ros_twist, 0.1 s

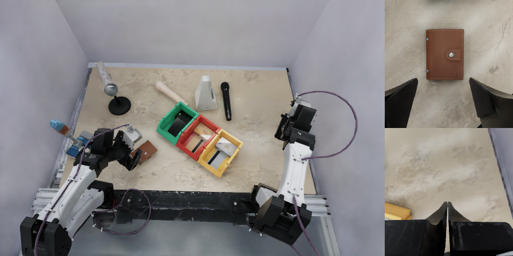R 255 -398 166, 64 -20 -74, -32 -95 -2, 3. L 187 218 63, 50 -48 -72, -69 -72 0, 86. Camera -164 -41 950, 48 1 -88, 2 -100 1

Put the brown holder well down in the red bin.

right_twist: {linear: {x: 0.000, y: 0.000, z: 0.000}, angular: {x: -0.02, y: -0.02, z: -0.01}}
right_gripper: {position: 0.002}
left_twist: {linear: {x: 0.000, y: 0.000, z: 0.000}, angular: {x: 0.00, y: 0.00, z: 0.00}}
left_gripper: {position: 0.086}
